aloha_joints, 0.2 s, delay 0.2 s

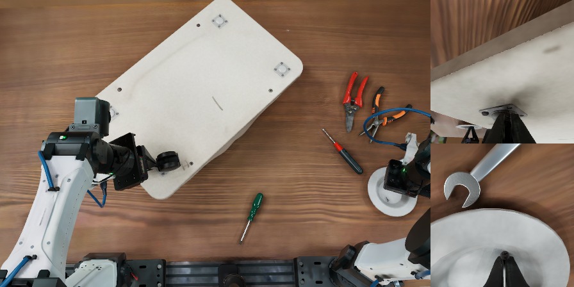R joints -36 96 44 -35 7 -17, 194 -420 19, -3 -13 -99, -34 -93 13, 2. L joints -2 76 52 -59 28 -105, 230 168 141, 11 -47 -88, 98 22 0, 5. Camera 33 26 909, 30 0 -95, -2 -100 -1
[-0.027, 1.329, 0.900, -1.024, 0.485, -1.831, 0.05, -0.624, 1.678, 0.773, -0.619, 0.126, -0.293, 0.02]

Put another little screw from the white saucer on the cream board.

[-0.027, 1.355, 0.899, -1.021, 0.484, -1.831, 0.00, -0.624, 1.678, 0.773, -0.619, 0.126, -0.293, 0.00]
